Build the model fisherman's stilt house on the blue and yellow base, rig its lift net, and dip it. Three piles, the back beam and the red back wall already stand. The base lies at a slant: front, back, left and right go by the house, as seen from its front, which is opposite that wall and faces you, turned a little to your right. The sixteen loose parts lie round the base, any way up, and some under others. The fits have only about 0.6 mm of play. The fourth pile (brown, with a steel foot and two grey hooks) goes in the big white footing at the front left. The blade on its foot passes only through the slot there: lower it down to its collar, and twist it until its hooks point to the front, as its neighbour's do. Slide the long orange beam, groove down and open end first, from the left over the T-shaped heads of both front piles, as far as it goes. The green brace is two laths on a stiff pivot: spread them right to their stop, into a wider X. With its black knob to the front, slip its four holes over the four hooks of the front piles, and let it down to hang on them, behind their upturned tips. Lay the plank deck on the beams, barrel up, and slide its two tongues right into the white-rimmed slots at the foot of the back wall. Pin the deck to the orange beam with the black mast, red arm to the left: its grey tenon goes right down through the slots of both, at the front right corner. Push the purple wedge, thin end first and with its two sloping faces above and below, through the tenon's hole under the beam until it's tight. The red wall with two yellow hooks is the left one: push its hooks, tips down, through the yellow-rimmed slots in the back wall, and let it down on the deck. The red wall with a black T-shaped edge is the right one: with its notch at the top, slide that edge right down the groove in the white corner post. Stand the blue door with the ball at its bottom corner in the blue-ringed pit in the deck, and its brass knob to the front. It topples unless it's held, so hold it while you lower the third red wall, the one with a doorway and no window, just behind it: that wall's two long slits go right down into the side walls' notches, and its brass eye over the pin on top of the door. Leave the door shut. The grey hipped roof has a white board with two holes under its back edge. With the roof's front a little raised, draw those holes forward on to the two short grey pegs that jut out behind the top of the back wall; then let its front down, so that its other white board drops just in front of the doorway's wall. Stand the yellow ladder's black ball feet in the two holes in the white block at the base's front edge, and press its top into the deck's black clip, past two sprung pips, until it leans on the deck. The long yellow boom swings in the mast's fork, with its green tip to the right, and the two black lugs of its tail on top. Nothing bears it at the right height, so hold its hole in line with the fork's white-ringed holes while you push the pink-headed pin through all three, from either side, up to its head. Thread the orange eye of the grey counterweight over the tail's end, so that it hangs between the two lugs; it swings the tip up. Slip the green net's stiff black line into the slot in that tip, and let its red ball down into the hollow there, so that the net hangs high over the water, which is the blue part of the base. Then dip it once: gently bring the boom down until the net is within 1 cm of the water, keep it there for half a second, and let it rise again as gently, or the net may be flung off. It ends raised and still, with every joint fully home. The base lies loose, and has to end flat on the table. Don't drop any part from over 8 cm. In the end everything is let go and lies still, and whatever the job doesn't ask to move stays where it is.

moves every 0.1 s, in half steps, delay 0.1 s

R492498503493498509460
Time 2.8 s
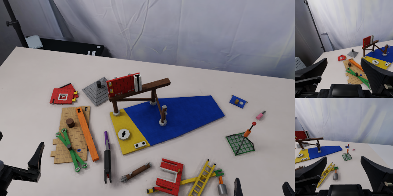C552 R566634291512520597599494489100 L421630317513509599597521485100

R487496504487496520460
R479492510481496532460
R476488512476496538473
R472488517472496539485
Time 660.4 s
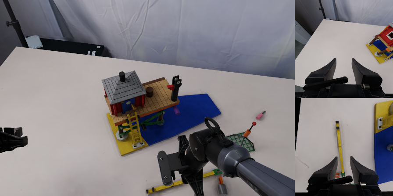C552 R526668306491599507481491598035 L410632324499570571600500501045

R520520489492492489500
R516526489492496491500
R512530490493496493500
R511530492493496493500
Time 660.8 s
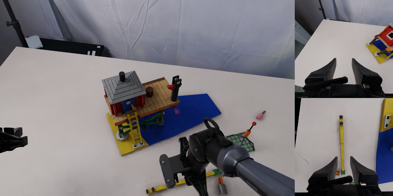C552 R529670305496600505475494597035 L410632324499570571600500501045

R509528494495496495500
R509528494495496495500
R507524493495496495500
R507518493495498495500
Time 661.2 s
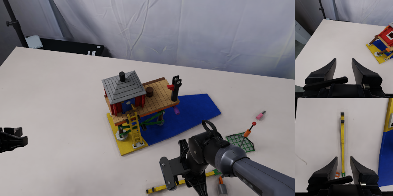C552 R529673305496600505474495596035 L410632324499570571600500501045

R507514495495498495500
R507512493495498495500
R507512493495498497500
R507510493495500497500
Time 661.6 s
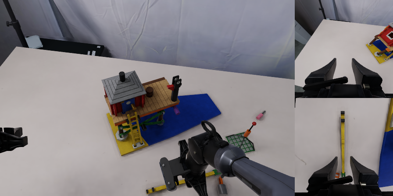C552 R530673305497600505473495596035 L410632324499570571600500501045

R505508495
R503506495
R502504498
hold
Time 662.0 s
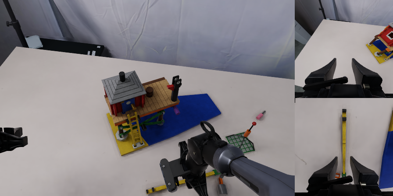C552 R530675305498600503473496596035 L410632324499570571600500501045

hold
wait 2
R500510502498500500500
R501522504496502501500
R501528504
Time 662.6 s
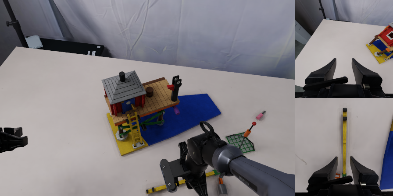C552 R531676304499600502473498596035 L410632324499570571600500501045

R501528506496502503500
R501524504
R500516502
R498512502
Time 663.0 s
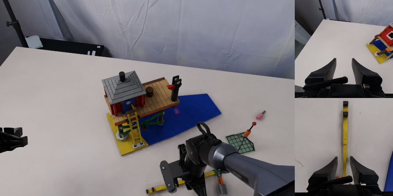C552 R531680305499600500472500596035 L410632324499570571600500501045

R496514503
R496516501
R496518501
R496512499
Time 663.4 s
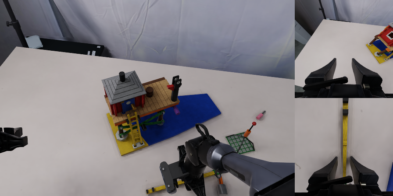C552 R531683305499600500473500596035 L410632324499570571600500501045

R496506501
R496502501
R496500501
R496500501
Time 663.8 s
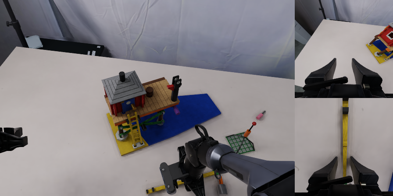C552 R531684305499600500473500596035 L410632324499570571600500501045

R496500499
hold
hold
hold
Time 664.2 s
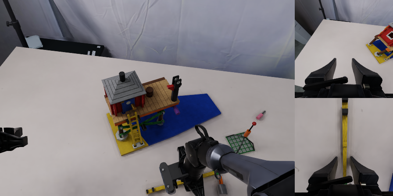C552 R530684305498600500473500596035 L410632324499570571600500501045

hold
R500500500500498500465
R500500502500498500465
R500500502500500500480
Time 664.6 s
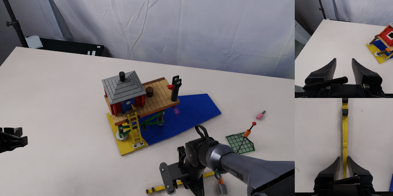C552 R530684305498600500473500596015 L410632324499570571600500501045

R500500500500500500492
R500500500500500498492
R500500500500500498492
hold
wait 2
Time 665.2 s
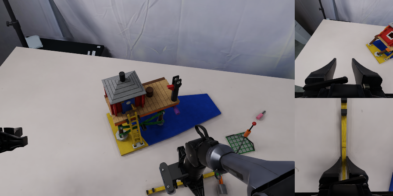C552 R530684305498600500473500596009 L410632324499570571600500501045

hold
R503472506 L517494505500512502483
R503444508 L532488509501524504483
R492428515505504507492 L547478516501536506491
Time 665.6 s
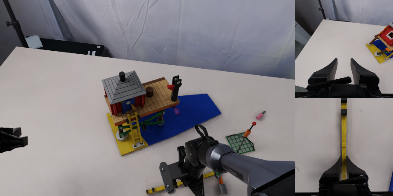C552 R530683305498600499473500596009 L411632324500570571600501499034

R480424526511508514492 L560470520501542508500
R468428540516514522492 L564470520501544508500
R460430549521516527492 L561470516501544508500
R466444542518514523492 L546478511499534506500
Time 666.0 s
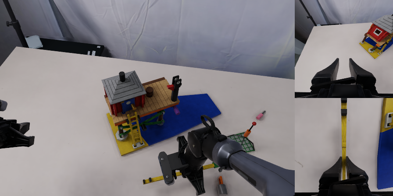C552 R527672309492600505477493597009 L419628327511569571597507478029

R465442546518516525492 L548478510501534506500
R462436553521516529492 L553476512501536506500
R467442548518514525492 L544480509501532504500
R468436550521514527492 L548478508501534504500
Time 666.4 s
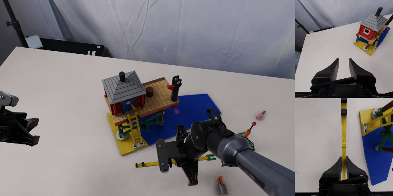C552 R522665316481597514487484598009 L426625329521569569591512461029

R468430554521516531492 L552478508503536506500
R473438547520514525492 L546480507503530504500
R476432551521516527492 L548480506503532506500
R477424555523518529492 L554478507503538506500
